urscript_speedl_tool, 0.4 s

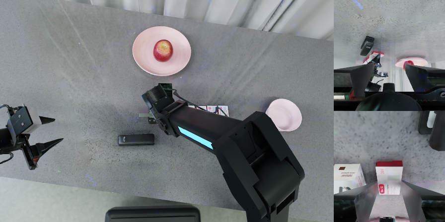R 29 697 233, -2 93 37, -100 -2 -1, 36. L -271 565 136, 66 64 39, -51 1 86, 60. Camera 715, 6 94 33, 100 -6 0

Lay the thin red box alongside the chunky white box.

speedl(in_tool([0.000, 0.001, 0.000, 0.00, 0.00, 0.00]), a=5) # right
rq_move(155) # right
speedl(in_tool([0.000, 0.000, 0.000, 0.00, 0.00, 0.00]), a=5) # left
rq_move(74) # left
